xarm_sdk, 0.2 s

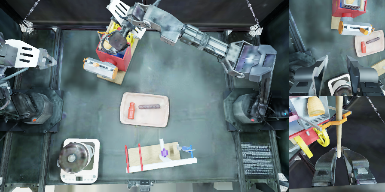R 316 119 244, 43 57 -70, 27 66 71, 8. L 100 301 336, 12 -29 -95, -27 -93 25, 33. Camera -122 33 850, 22 -4 -97, -1 -100 4
right.set_servo_cartesian([316.4, 119.4, 244.2, 134.6, 7.2, 150.4])
right.set_gripper_position(108)
left.set_servo_cartesian([99.8, 300.9, 336.2, 165.4, -10.9, -13.2])
left.set_gripper_position(453)

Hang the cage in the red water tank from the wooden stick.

right.set_servo_cartesian([316.8, 116.2, 232.2, 134.2, 6.9, 149.7])
right.set_gripper_position(0)
left.set_servo_cartesian([99.8, 300.9, 336.3, 165.3, -10.9, -13.2])
left.set_gripper_position(463)
